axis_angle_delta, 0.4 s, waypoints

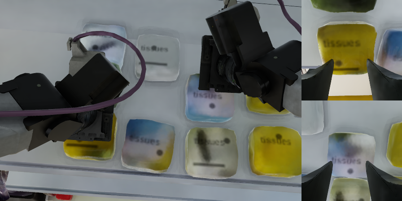R 321 -149 120, 58 2 -82, 0 -100 -2, 55. L 217 110 91, 42 -4 -91, -6 -100 1, 55. Camera 18 9 705, 39 -3 -92, 2 -100 4

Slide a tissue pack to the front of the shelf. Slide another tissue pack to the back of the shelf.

right gripper: 5.5
left position: 0.4 -0.7 2.7; rotation: -0.71 -0.70 0.02 2.3; gripper: 5.5
